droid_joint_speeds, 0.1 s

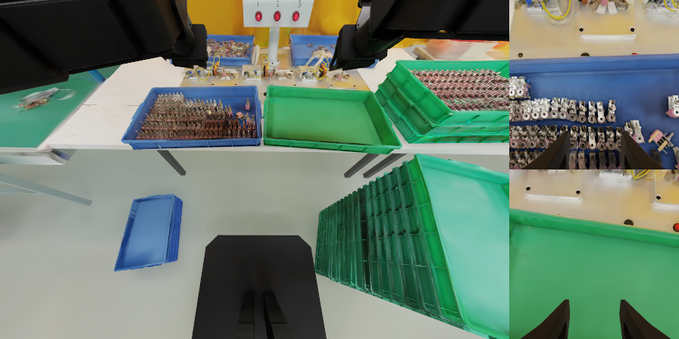R joints -103 42 104 -104 -110 -56 38, 663 -204 183, 61 5 -79, 7 -100 -1, 35. L joints 90 -38 -89 103 88 66 -53, 673 185 180, 64 0 -77, 0 -100 0, 35. Torso joints 120. Base. Camera 219 26 379, 50 0 -87, 0 -100 0

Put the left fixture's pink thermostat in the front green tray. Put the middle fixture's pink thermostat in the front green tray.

[0.00, 0.00, 0.00, 0.00, 0.00, 0.00, 0.00, 0.65, 0.00, 0.00, 0.00, 0.00, 0.00, 0.00, 0.00, 0.65, 0.000, 0.048, -0.007, 0.00]
